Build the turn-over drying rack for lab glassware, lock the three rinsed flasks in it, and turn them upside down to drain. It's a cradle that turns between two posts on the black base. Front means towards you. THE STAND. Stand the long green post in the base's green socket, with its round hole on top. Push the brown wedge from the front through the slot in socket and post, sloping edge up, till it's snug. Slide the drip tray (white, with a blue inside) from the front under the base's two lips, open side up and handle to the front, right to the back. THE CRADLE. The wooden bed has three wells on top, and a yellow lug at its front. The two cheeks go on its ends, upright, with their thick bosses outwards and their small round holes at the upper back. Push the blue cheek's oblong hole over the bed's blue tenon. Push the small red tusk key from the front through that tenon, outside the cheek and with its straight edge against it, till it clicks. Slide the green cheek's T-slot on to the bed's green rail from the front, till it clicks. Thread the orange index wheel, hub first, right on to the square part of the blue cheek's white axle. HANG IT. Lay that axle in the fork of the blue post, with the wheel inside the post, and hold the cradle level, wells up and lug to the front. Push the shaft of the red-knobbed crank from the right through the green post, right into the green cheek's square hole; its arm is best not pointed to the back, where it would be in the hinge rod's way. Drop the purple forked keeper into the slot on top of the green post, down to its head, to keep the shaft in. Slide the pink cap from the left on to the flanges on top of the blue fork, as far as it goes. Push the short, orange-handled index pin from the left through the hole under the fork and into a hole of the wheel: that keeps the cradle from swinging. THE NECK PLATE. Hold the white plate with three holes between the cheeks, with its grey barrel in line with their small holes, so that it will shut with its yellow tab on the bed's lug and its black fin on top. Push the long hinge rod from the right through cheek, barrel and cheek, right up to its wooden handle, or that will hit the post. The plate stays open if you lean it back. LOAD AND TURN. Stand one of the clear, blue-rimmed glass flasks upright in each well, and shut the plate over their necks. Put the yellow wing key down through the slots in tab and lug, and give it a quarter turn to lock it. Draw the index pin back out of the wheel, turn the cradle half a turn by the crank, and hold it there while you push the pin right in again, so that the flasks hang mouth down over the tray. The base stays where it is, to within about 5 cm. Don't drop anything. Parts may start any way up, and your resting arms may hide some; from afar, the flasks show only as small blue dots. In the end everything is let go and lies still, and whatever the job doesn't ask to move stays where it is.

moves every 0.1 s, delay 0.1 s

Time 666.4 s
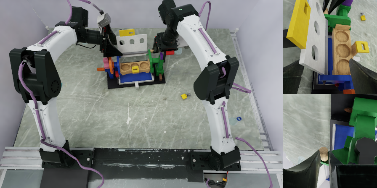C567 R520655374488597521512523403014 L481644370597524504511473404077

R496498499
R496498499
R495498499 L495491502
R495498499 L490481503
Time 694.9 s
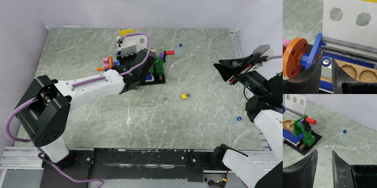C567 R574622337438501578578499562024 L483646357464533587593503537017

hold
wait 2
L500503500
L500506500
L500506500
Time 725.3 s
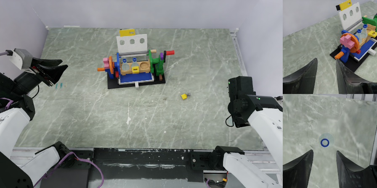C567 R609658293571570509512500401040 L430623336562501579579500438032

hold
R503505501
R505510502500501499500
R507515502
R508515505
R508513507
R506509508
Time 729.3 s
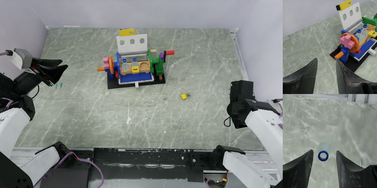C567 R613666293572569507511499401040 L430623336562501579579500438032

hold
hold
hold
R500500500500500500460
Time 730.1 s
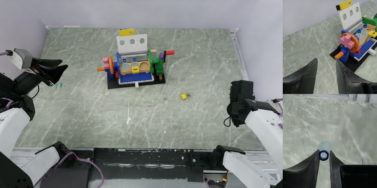C567 R613666294571570508511500401017 L430623336562501579579500438032

R500500500500500500484
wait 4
R501484504502500500490
R501468507505500499490
R501458507505500499490
R502450507505500499490
R498450509501498499490
R495451512497495500490
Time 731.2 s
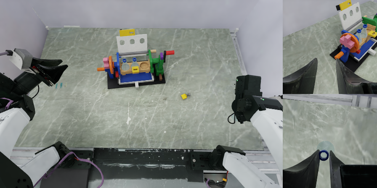C567 R613657297571569512511505401017 L430623336562501579579500438032

R488446523497491500490
R482443532498487501490
R474443538499483501490
R471445540499481501490
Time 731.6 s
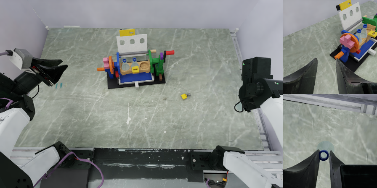C567 R610641306570569518519506402017 L430623336562501579579500438032

R465449540499480501490
R462452540499479501490
R462460534500481500490
R465466529500483500490
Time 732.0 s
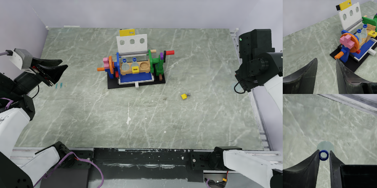C567 R600627321564569533538508408017 L430623336562501579579500438032

R468471524500485500490
R477477516499489500490
R475477517500489500490
R472477518500488500490
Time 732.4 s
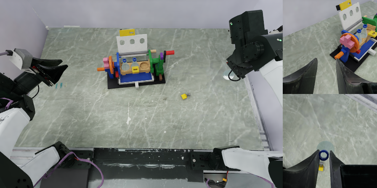C567 R591620330559570541551508414017 L430623336562501579579500438032

R466474523501486500490
R472478519502489500490
R471480517502489500490
R469480516501488500490
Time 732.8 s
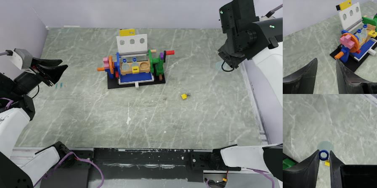C567 R582616337553570548560509421017 L430623336562501579579500438032

R462477521502486500490
R468480517502488501490
R468483515502488501490
R466484514501488500490
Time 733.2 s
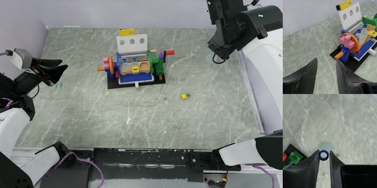C567 R572613344547570554569509428017 L430623336562501579579500438032

R459481517502486500490
R464483514502488500490
R464487511501488501490
R464487510501489500490
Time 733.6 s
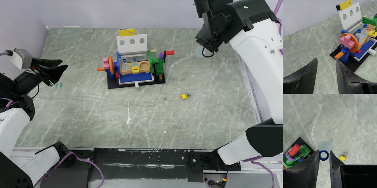C567 R562611349540570560577509437017 L430623336562501579579500438032

R457486513502487501490
R464488510502489500490
R462491508501488500490
R462492508501488500490
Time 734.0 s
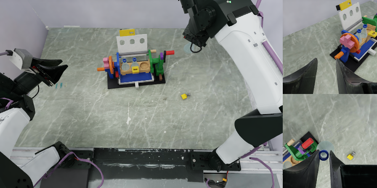C567 R551610354534570563583509446017 L430623336562501579579500438032

R455491510502487501490
R462492507501489501490
R462496505501489500490
R462498504500489500490
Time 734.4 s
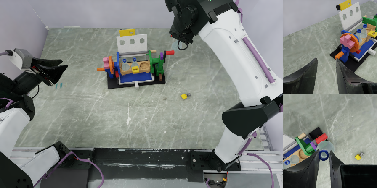C567 R539611358527570566589509455017 L430623336562501579579500438032

R456499504501488500490
R463498503501490500490
R462502502500490500490
R463505502500490500490
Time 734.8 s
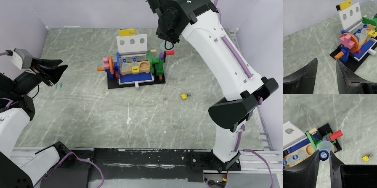C567 R527614360521571568593507464017 L430623336562501579579500438032

R459507504500489500490
R470504501500492500490
R468508502500492500490
R471509502500493499490
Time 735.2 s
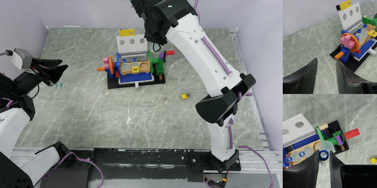C567 R518620362517572567596505471017 L430623336562501579579500438032

R473507503501494500490
R477511502500495499490
R483511499499496499490
R487507500499497499490
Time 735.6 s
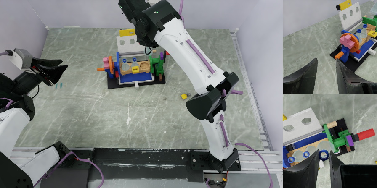C567 R511627364516573566597501476017 L430623336562501579579500438032

R489503501
R491498500
R493498497500497500490
R493499497
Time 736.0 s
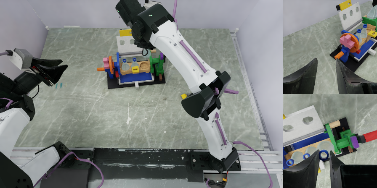C567 R509630365516574565597500476017 L430623336562501579579500438032

R493502497500498499490
R493504498
R492505498500498499490
R493504498
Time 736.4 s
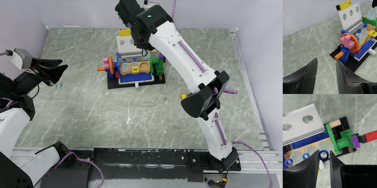C567 R509632364516575564597498477017 L430623336562501579579500438032

R494502499
R494501499
R493496500
R493494500
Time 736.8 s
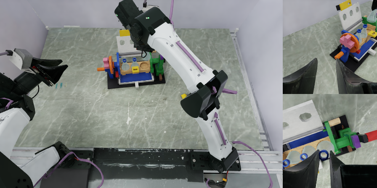C567 R509634364517576563597496477017 L430623336562501579579500438032

R493494500
R494494500
R494494500
R494494500
R494494500
R494494499
R494494499
R494494500
R494492500
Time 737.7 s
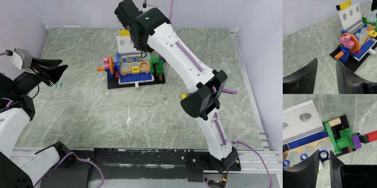C567 R509635364517576563597496478017 L430623336562501579579500438032

R494491500502499502490
R493491500502499502490
R494491500502499502490
R495491498
R496491497
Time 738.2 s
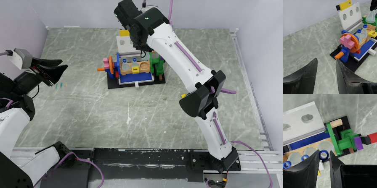C567 R508635365517576563597497478017 L430623336562501579579500438032

R496491497
R496491497
R496491497
R496491497
R496491497
R496491497
R496491497
R496491497
R496491497
R496491498
R496491498
R496491498
R496492498
R497494498
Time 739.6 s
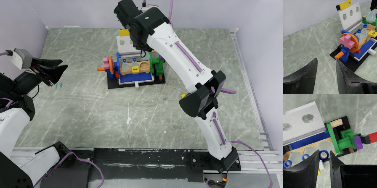C567 R508634365517576563597497478017 L430623336562501579579500438032

R497494498
R496494498
R496494498
R496494498
R496494498
R496494498
R496494498
R496494498
R496494498
R497494498
R498495499
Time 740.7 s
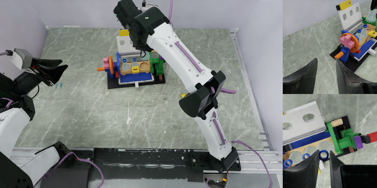C567 R508634364517576563598497478017 L430623336562501579579500438032

R498495499
R498495499
R498499498
R499502498500499500490
R499505498
R497499498502498502490
R497495499503498503490
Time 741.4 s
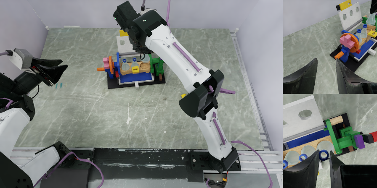C567 R508639364518577561597494478017 L430623336562501579579500438032

R497489499505498504490
R497484500506498504490
R497487501505498504490
R497490500505498504490
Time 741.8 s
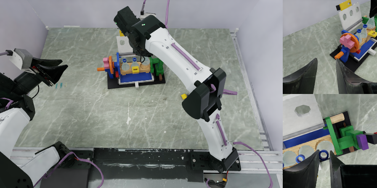C567 R508642363518578561598493480017 L430623336562501579579500438032

R496493500504498504490
R496497499504498504490
R496500499503498503490
R495503498503498503490
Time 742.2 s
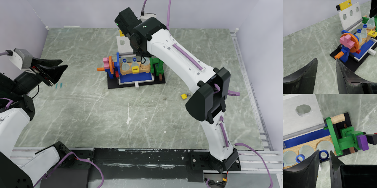C567 R508642363516576562598495481017 L430623336562501579579500438032

R495506498502498503490
R495507498501498502490
R495510498
R494513498
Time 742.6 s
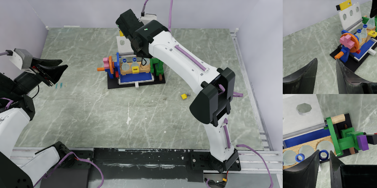C567 R508642362515575564598496483017 L430623336562501579579500438032

R495515498
R495514498
R495514498
R495514499
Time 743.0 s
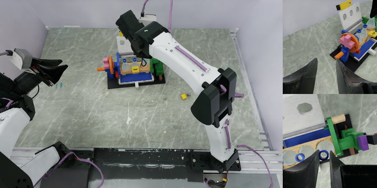C567 R508642362514574565598496483017 L430623336562501579579500438032

R495514498
R495514498
R495514498
R495514498
R495514498
R495514498
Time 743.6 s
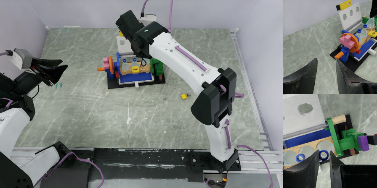C567 R508642363514574566598496483017 L430623336562501579579500438032

R496514497
R497514496
R498505499
R498495502502500502490
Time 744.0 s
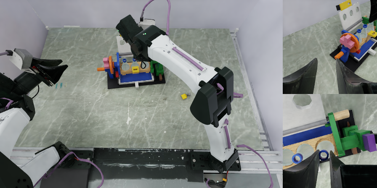C567 R507647361513577563599496484017 L430623336562501579579500438032

R498494502502501502490
R498494502502501502490
R499494502
R499494502
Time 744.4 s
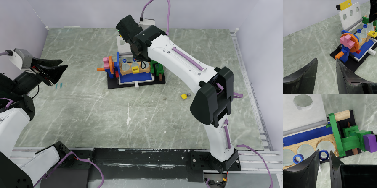C567 R507647361513577563599496484017 L430623336562501579579500438032

R499496502503500502490
R499497502504500502490
R499498502504500501490
R500496500504500501490
R500491500504500501490
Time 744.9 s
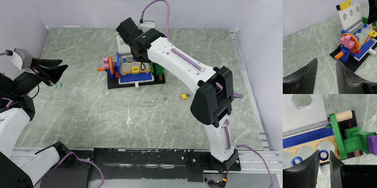C567 R507649362513576564599497484017 L430623336562501579579500438032

R500491500503500501490
R500491500
R500491500
R500491500
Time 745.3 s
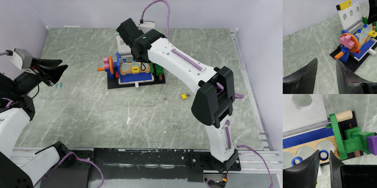C567 R507649362513575565599497484017 L430623336562501579579500438032

R500491500
R500491500
R500491500
R500491500
R500491500
R500491500
R500491500
R500491500
R500492500
R500492500
R500492500
R500491500
R500491500
R500492500
R500492500
R500492500
R500492500
R500492500
R500492500
R500492500
R500492501
R501492501
R501496500
R501499500501500500490
R501502500
R501503500500500499490
